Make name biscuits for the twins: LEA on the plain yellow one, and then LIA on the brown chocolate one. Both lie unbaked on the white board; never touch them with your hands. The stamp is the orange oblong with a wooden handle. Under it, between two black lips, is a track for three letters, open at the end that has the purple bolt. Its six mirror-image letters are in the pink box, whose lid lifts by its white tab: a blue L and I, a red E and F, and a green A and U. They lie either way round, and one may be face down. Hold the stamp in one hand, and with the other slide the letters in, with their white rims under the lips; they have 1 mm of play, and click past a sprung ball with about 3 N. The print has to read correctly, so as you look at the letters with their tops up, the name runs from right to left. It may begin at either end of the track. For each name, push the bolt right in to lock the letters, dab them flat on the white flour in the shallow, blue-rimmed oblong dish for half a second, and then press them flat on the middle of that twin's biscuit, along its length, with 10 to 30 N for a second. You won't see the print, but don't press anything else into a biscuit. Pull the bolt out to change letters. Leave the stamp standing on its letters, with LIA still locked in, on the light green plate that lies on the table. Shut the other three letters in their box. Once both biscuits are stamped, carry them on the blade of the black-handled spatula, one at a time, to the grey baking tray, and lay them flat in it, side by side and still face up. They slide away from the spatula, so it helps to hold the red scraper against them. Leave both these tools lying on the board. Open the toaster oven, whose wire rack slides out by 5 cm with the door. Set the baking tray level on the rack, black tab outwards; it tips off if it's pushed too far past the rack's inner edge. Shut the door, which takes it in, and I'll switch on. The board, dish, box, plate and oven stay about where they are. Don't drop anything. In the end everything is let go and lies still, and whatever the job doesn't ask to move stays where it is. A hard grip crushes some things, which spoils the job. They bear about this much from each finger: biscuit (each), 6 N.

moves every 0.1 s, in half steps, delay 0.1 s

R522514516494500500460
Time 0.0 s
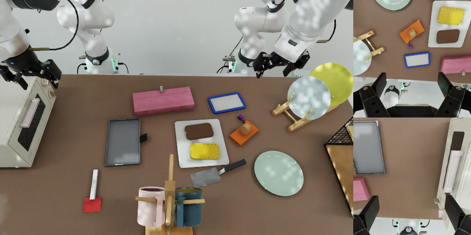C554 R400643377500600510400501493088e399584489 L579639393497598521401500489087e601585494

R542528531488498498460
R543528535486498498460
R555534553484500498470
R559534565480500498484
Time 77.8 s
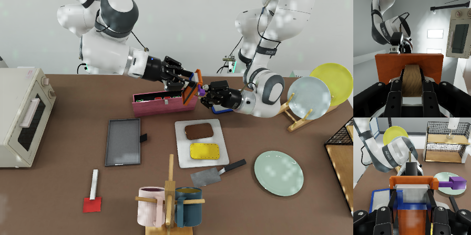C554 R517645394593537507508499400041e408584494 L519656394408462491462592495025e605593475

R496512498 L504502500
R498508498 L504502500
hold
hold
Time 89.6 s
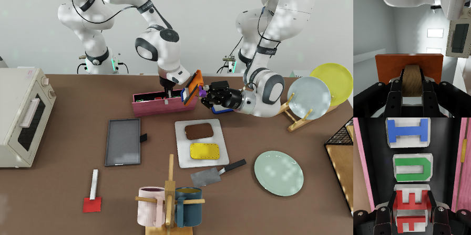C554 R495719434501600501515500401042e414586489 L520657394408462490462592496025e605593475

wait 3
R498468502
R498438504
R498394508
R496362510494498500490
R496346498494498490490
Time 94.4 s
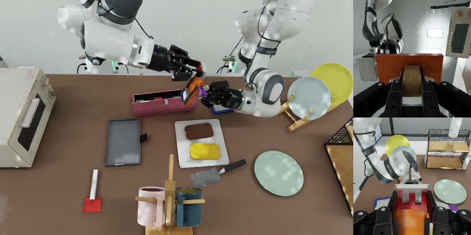C554 R522632394593536509510501400042e409584493 L520657394408462490462592496025e605593475

R494500506
R494500506
R494500506
R494500506
R494502504
R494504504
R494504504
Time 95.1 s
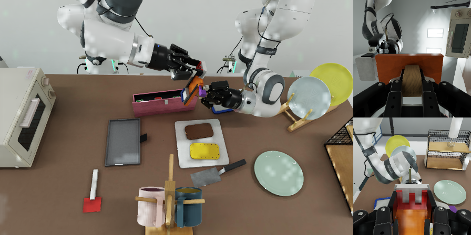C554 R522632394593536509510500400042e409584494 L520657394408462490462592496025e605593475

R494504504
R496504502
hold
hold
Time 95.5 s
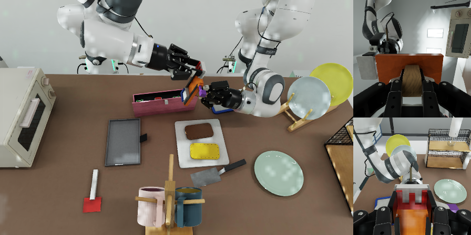C554 R521632394592537509509501400042e409584494 L520657394408462490462592496025e605593475

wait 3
R498506498
R498512496
R498514494500498498490
R498518496
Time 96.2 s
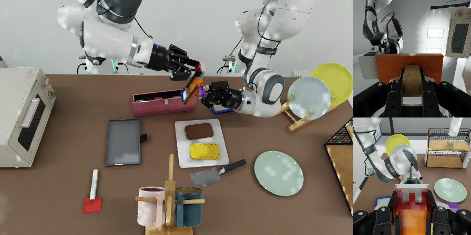C554 R521633394592537509509501400042e409584495 L520657394408462490462592496025e605593475

R500520496
R502518496
R506516496
R510512496
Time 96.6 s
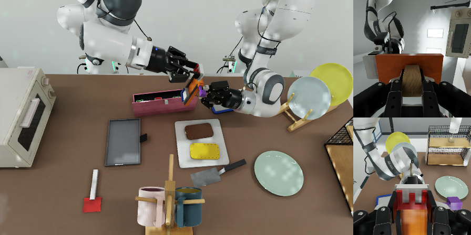C554 R520635395592538509509503400042e409584495 L520657394408462490462592496025e605593475

R510508494496498496490
R512508494496498496490
R512506494496498496490
R512506494496498496490
R512506494496498496490
R512506494496498496490
R510506494
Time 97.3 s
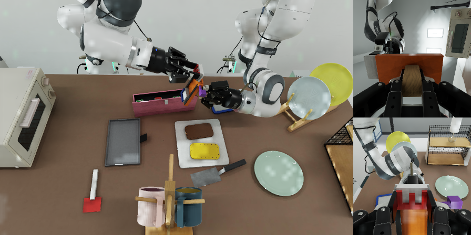C554 R520636395592538509509502400042e409584494 L520657394408462490462592496025e605593475

R510506494
R506502494
R506498496
R504496496
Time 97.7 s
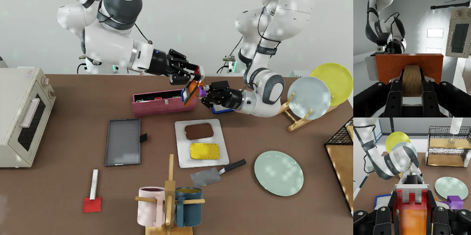C554 R521637394593537509510501400042e409584493 L520657394408462490462592496025e605593475

R504494498
R504494498
R504494498
R504496498
R502498498
R502498498
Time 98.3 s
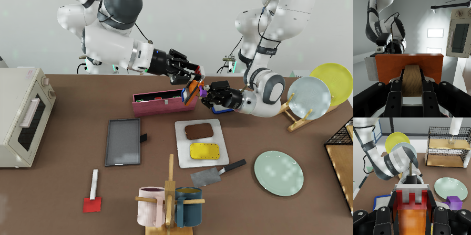C554 R521637394593536509510501400042e409584493 L520657394408462490462592496025e606593475

hold
R504504500
R504508502
R502512502
R500518502
R496522502 L496500500
R494526502 L496498500
R488532502 L496498500
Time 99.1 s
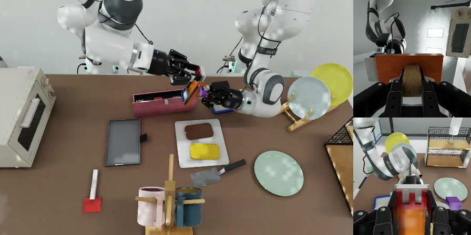C554 R521637394593536509510501400042e409584493 L520657393408462490462592496025e606593475

R482536504 L496496502
R478542504 L496496502
R474546504 L496494502
R472548504 L496492504
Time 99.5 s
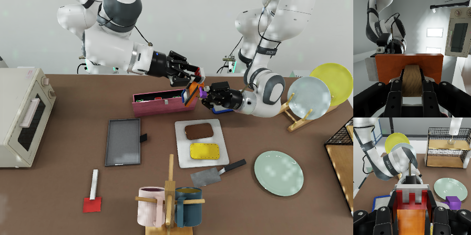C554 R521638393593535509510501400042e409584492 L520658393408462489462593496025e606593475

R472548504 L496492504
R474544504 L496492504
R474544504 L498492502
R474544502 L498492502
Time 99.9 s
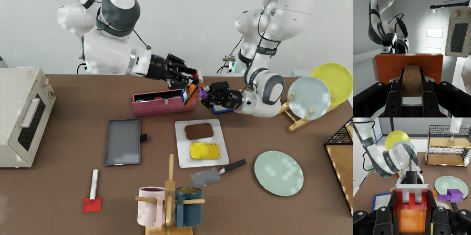C554 R519641394593535510510501401042e409584492 L520658393408462489462593496025e606593475

R476542502 L498494502
R480536504 L498494502
R482532504 L500494502
R482530504 L500496502
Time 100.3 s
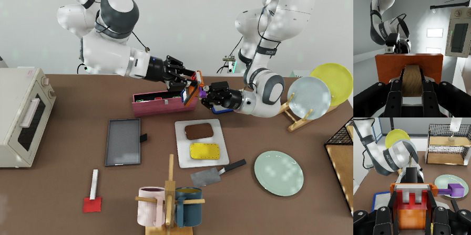C554 R519642393593535510510501401042e409584492 L520657393408462490462593496025e605593475

R482530504 L500496502
R484530504 L500496502
R484530504 L500496502
R484530504 L500496502
R484530504 L500496502
R474542506502498504490 L500496502
R464554505502496504490 L500496502
R460566505502496504490 L500496502
R460568503
R466564503
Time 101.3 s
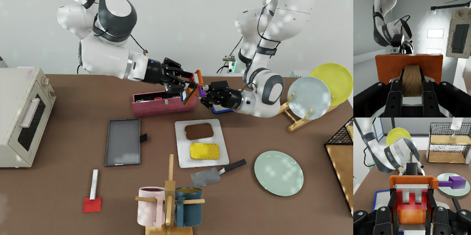C554 R516647393593535511511502401042e408585491 L519656394408461490462592496025e605593475

R472550504 L504502500
R476540506 L504504500
R478538506 L504504500
R478540506 L504504500
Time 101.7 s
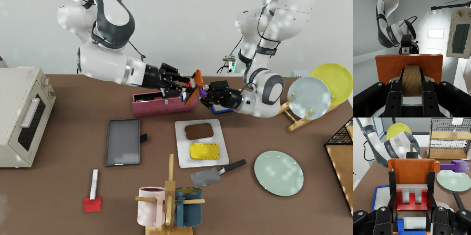C554 R515650393593536512512502401042e408585489 L519656394408461491462592496025e605593475

R478542504 L504504500
R478542504 L504504500
R480538504 L504504500
R482532504 L502504500
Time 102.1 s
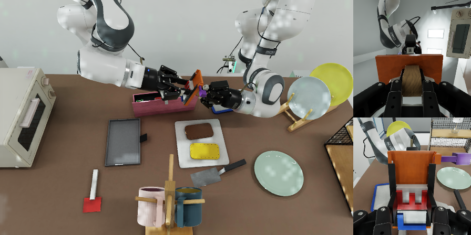C554 R514653393592536512512502401042e408585489 L519656394408461490462592496025e605593475

R484526506 L502504500
R484526506
R484526506
R484526506
R484526506
R484526506
R484526506
R484524506
R484524506
R484522506
R484522504
R484520504
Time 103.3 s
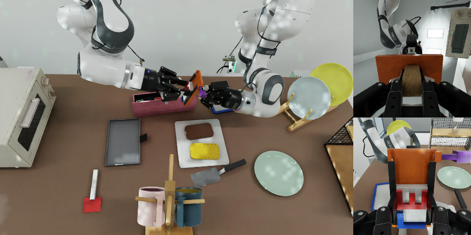C554 R514654393593536512512502401042e408585488 L519657394408462490462592496025e605593475

R484518504 L502496498
R484516502 L502494498
R484516502 L502494498
R484516502500500504514 L502494498
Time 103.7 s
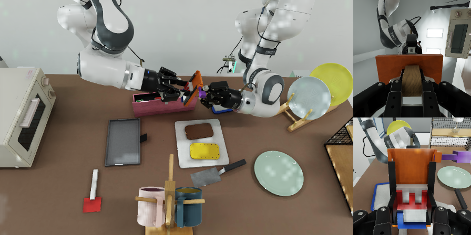C554 R513655394593536512512502401042e408585488 L519658394408462490462593497025e605593475

R484516502500500504512 L502494498
R484516502500500504512 L502494498
R484514504500500504506 L502496496
R490504504 L502508494
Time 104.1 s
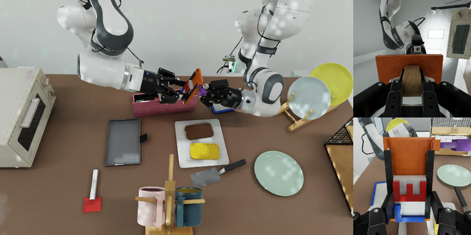C554 R512658393592536511511503401054e408585488 L519655394408461491462592496025e605592476

R496492506 L504516494
R500490506 L504518492
R500488506 L504518492
R500488504 L504516492
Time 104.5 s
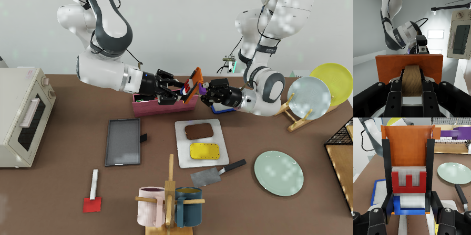C554 R512658393592537512512502401054e408585488 L519655395408462491462592496025e605592477

R498488502 L502512492
R498492502 L502510492
R480474506500502500500 L500506494
R460456509500506500500 L500504494
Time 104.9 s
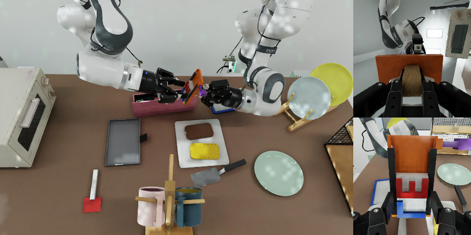C554 R511656394592538511512501401054e408585490 L520657394408463490463593497025e605592476

R439458531 L500500496
R425466555500502502500 L498498496
R417482573500500506500 L498496498
R435494563 L498496498
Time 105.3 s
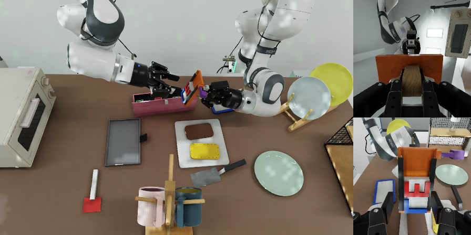C554 R503650397592538510511499401054e406583497 L520657394408462489462593497025e605593476

R439516561500500516500 L498496498
R441536561500498528500
R451538551500498526500
R451546547497500532500
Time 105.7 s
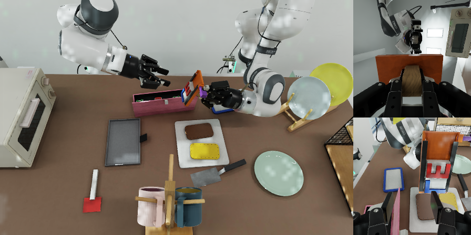C554 R496653404588547510512500401054e405582506 L520657393408462490462593497025e605593476

R449556543493500538500
R445566545493500546500
R447568547491498550500
R447568549491498550500
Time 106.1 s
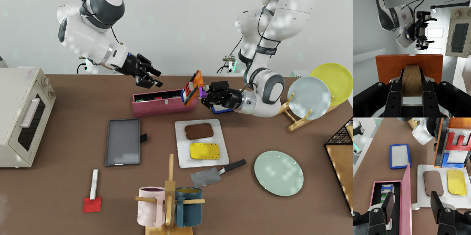C554 R488662410575565511514500401054e405582513 L520657393408462490462593496025e605593475

R447568549489498550500
R445570547489498550500
R443570547489498550500
R443570547489498550500
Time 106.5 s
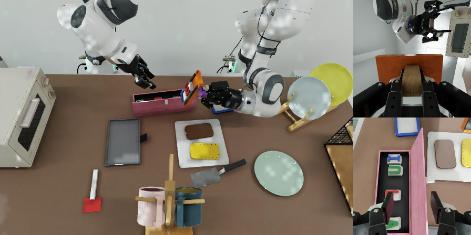C554 R481673417555583509517500401054e406582519 L520657393408462490462592496025e605593475

R441568547489498550500
R441568545489498550500
R441566545489498550500
R443570543489498548500
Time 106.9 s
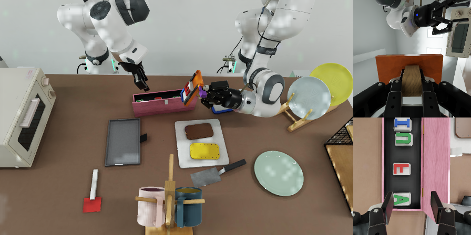C554 R473684424530595506519501402054e409583525 L520657393408462490462592496025e605593475

R447572539489496546500
R460558529489496534500
R472564516492498522500
R480572502494498514500
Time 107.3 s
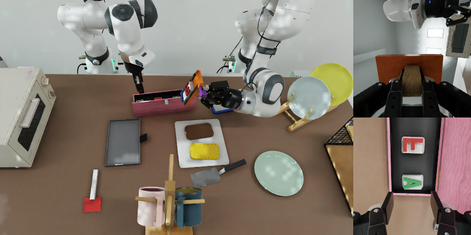C554 R466695429507600503521501402054e412584527 L520657393408462490462592496025e605593475

R484580496496498510500
R492570496500498506500
R504568494
R510562492
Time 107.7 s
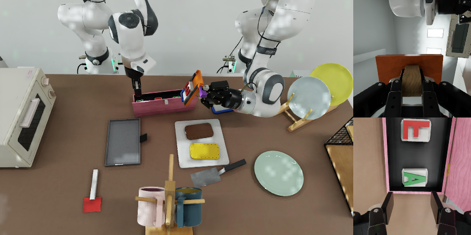C554 R462705430500600499521499402054e414584525 L520657393408462490462592496025e605593475

R514558490
R514554492
R514544494
R514538496
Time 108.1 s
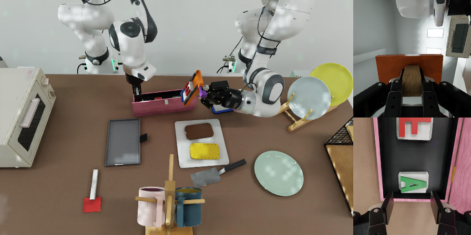C554 R462713429499600500521500402054e414583518 L520657393408462490462592496025e605593475

R514532498
R512530500
R512528500
R510528502
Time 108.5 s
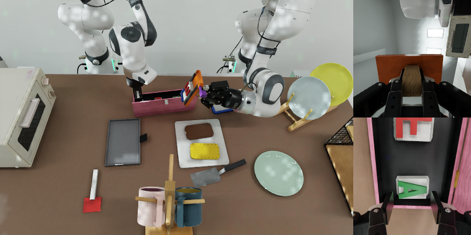C554 R462716428499600500521500402054e414583514 L520657393408462490462592496025e605593475

R510528500
R510522500
R512516500
R512512500
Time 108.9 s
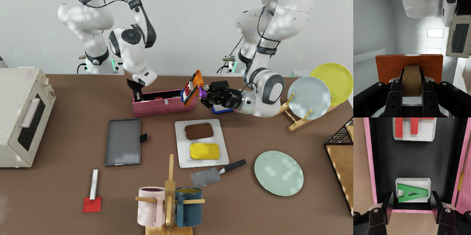C554 R462718428499600500521500402054e414583512 L520657393408462490462592496025e605593475

R512510500
R512510500
R512510500
R510508500
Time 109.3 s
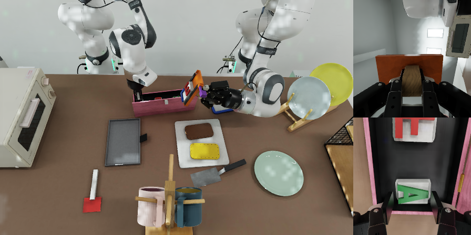C554 R462719429500600500522500402054e414583511 L520657393408462490462592496025e605593475

R508506500
R506504498
R504500498
R502496498
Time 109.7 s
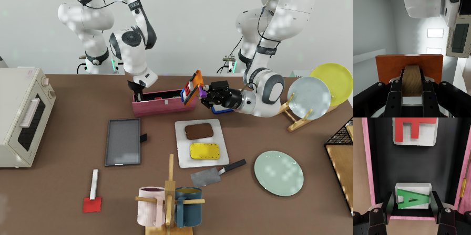C554 R463720429501600501522501402054e414583509 L520657393408462490462592496025e605593475

R502494498
R502494496
R500496498
hold
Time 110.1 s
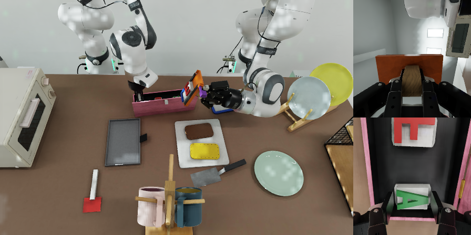C554 R464720428501600501522500402054e414583509 L520657393408462490462592496025e605593475

hold
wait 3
R498498502500500502460
R498498502500500502460
R498498502500500500460
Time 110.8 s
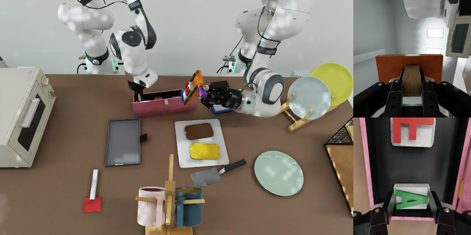C554 R463720428501600501522500402042e413583509 L520657393408462490462592496025e605593475

R500498500500500500460
R500498500500500500460
R500498502500500500460
hold
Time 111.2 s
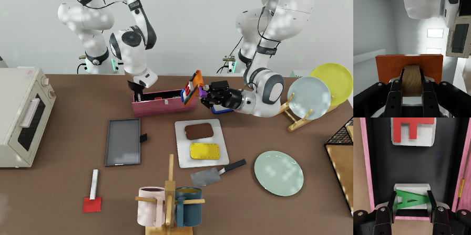C554 R463720428501600501522501402042e413583509 L520657393408462490462592496025e605593475

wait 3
R500466502
R500436504
R502392510
R504358516
R520344508496498484490
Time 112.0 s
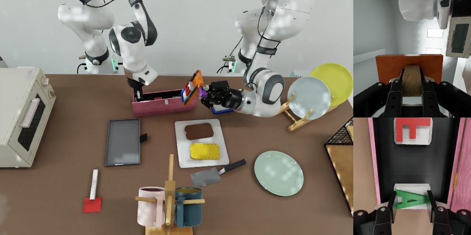C554 R463712429500600503520503402042e413583515 L520657393408462490462592496025e605593475

R534342497498500472490
R550360481501500460490
R561380467505500452490
R569398457509500446490
